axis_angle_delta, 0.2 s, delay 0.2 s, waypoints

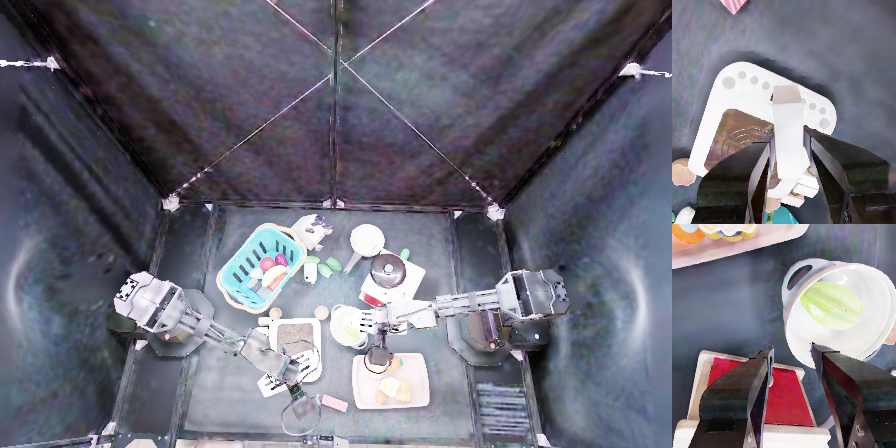R -15 -121 100, 1 17 -99, 9 98 17, 27. L -149 98 116, -2 -3 -100, -54 84 -2, 20. Camera -228 -6 1225, 44 0 -90, 3 -100 2

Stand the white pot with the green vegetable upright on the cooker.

right position: 0.0 0.6 -5.6; rotation: -0.38 -0.91 0.16 0.3; gripper: 2.7
left position: -4.5 -1.1 0.5; rotation: -0.03 0.02 -1.00 32.9; gripper: 0.0
